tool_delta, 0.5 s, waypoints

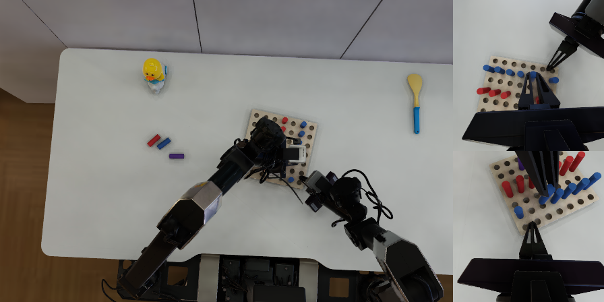R 210 1275 103, -58 64 50, 65 -1 76, 0. L 179 1236 153, 73 69 -1, -3 2 -100, 12. Camera 1302, 0 99 14, 100 0 0

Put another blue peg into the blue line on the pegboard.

R492498503501499500500 L495501508497500499488
